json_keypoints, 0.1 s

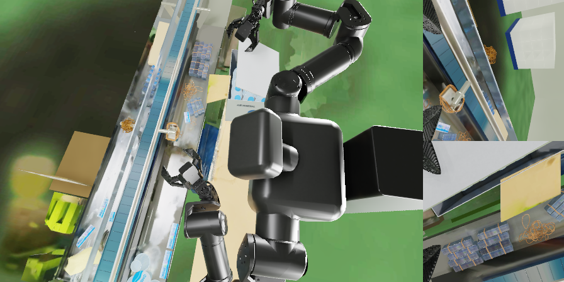R 154 -652 364, 31 -6 -95, 86 -40 30, 94. L 356 -57 375, 71 -60 -38, -65 -76 0, 95. Camera 161 167 1242, 5 -33 -94, -99 -14 0
{"right": {"points": [117.4, -644.7, 477.6, 104.7, -629.3, 346.1, 203.5, -675.4, 381.0]}, "left": {"points": [271.7, 14.3, 421.0, 319.3, -100.9, 374.7, 393.3, -13.5, 375.0]}}

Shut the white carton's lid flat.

{"right": {"points": [131.2, -647.7, 417.0, 123.0, -626.1, 286.0, 222.1, -670.5, 322.6]}, "left": {"points": [271.6, 14.2, 421.0, 319.3, -101.0, 374.8, 393.2, -13.8, 375.1]}}
